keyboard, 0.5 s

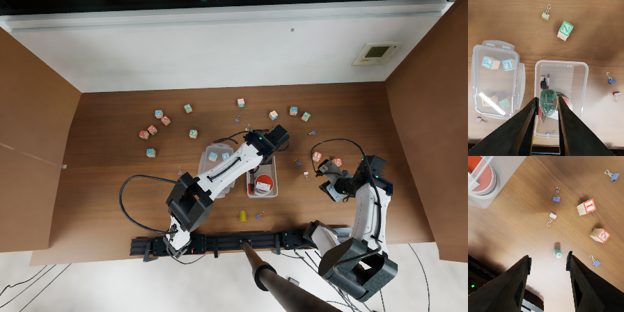R 356 793 193, -17 95 27, 77 -4 63, 48. L 86 771 293, -2 96 28, 100 -1 8, 25. Camera 918, 0 93 36, 100 0 0

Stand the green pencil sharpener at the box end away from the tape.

R> d39 f28 s3 i1 e5 j3 L> d18 f42 w21 x11
